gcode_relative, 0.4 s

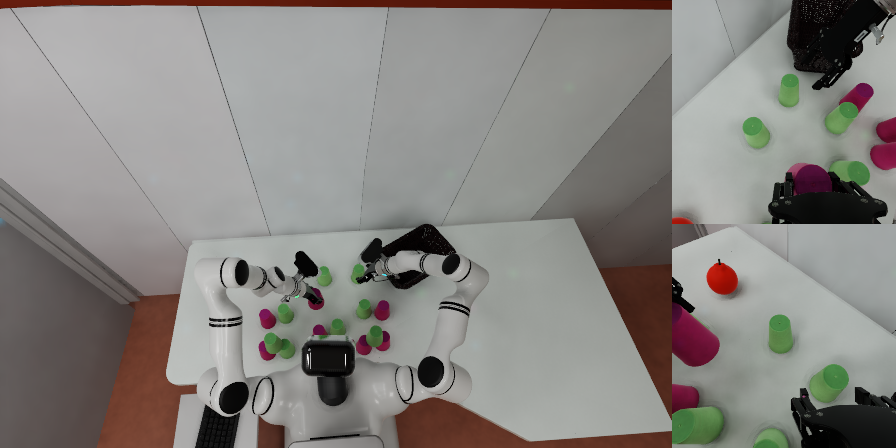R 453 -130 136, 31 38 -87, 76 -65 -1, 61. L 361 56 184, 23 -32 -92, -82 -58 0, 45. Camera -153 -14 1431, 54 -2 -84, -6 -100 -2

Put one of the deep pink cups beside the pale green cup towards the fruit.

T1 G91 G1 X-42.9 Y-8.7 Z18.1 A0.0 B0.0 C0.0 S61.6
T2 G91 G1 X51.6 Y17.6 Z-16.9 A-0.1 B-0.2 C4.0 S34.0
